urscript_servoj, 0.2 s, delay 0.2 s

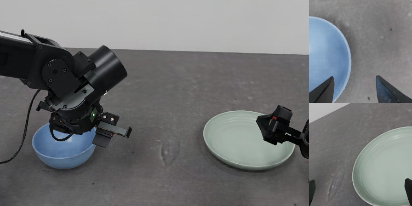R joints -10 29 12 -4 -37 21, 255 -249 145, 83 43 -34, 22 -83 -52, 84. L joints -51 84 57 -38 -24 -28, 267 98 108, 55 -1 -84, -25 -96 -15, 37. Camera -338 -62 592, 83 5 -56, 6 -100 0
servoj([-0.1688, 0.5002, 0.2128, -0.0715, -0.6393, 0.3638]) # right
rq_move(0) # right
servoj([-0.8899, 1.4721, 0.9928, -0.6668, -0.4246, -0.4950]) # left
rq_move(142) # left

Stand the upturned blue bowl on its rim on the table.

servoj([-0.9080, 1.4723, 0.9831, -0.6754, -0.4660, -0.5065]) # left
rq_move(139) # left
